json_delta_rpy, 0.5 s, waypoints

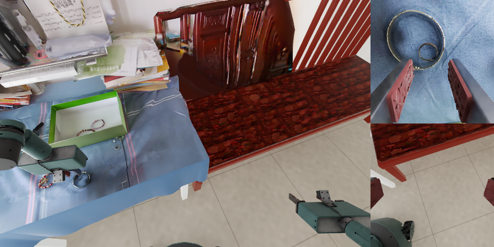R 352 -408 30, 63 3 -77, 2 -100 -2, 86. L 434 395 43, 0 1 -100, -18 98 1, 28. Base. Camera 210 0 653, 58 0 -81, 0 -100 0

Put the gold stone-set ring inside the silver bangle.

{"right": {"position": {"x": 0.0, "y": 0.0, "z": -0.2}, "rotation": {"roll": 0.0, "pitch": 0.0, "yaw": -0.1}}, "left": {"position": {"x": 101.8, "y": -69.4, "z": -7.0}, "rotation": {"roll": 1.1, "pitch": -1.0, "yaw": 7.1}, "grip": 0.32}}
